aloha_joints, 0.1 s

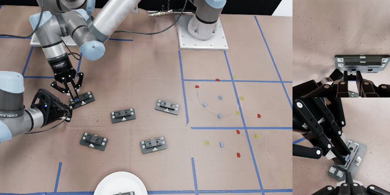R joints 80 -55 95 -87 -72 -162, 469 -239 20, -60 42 -68, 57 82 0, 0. L joints -147 -136 -81 -48 127 98, 431 -228 39, 53 27 -81, -45 89 1, 16. Camera 871 14 798, -50 6 -86, 2 100 6
[-2.558, -2.370, -1.414, -0.838, 2.212, 1.714, 0.19, 1.394, -0.961, 1.666, -1.523, -1.262, -2.835, 0.00]

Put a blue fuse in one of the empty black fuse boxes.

[-2.555, -2.354, -1.406, -0.864, 2.208, 1.717, 0.00, 1.394, -0.961, 1.666, -1.523, -1.262, -2.835, 0.00]
